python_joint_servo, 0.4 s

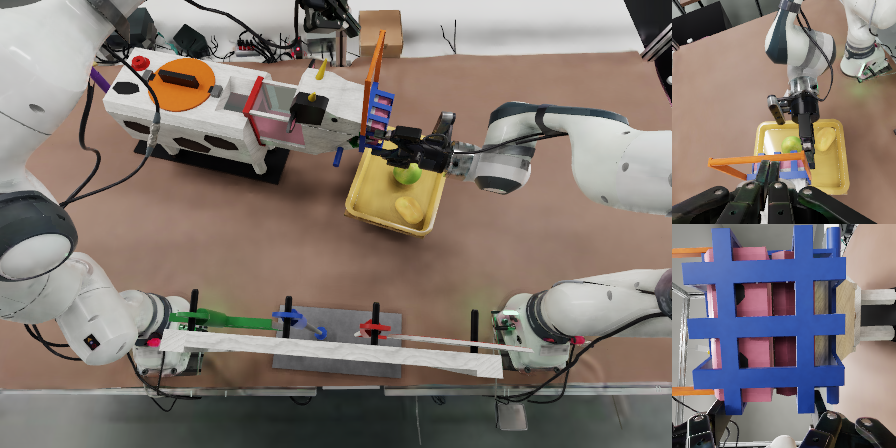R joints 8 -9 27 -150 136 114 -62, 386 -74 340, 26 97 1, 0 0 -100, 64. L joints -49 6 7 -74 -33 108 72, 424 -9 622, -3 -63 -78, -94 27 -18, 0. Camera -85 10 1040, 35 2 -94, 0 -100 -2
right.servo_j([0.145, -0.161, 0.463, -2.625, 2.373, 1.994, -1.081])
right.gripper.move(0.064)
left.servo_j([-0.859, 0.107, 0.123, -1.295, -0.580, 1.884, 1.249])
left.gripper.move(0.000)

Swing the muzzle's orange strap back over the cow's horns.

right.servo_j([0.151, -0.124, 0.475, -2.596, 2.379, 2.008, -1.098])
right.gripper.move(0.024)
left.servo_j([-0.667, 0.324, 0.029, -1.028, -0.768, 1.727, 1.186])
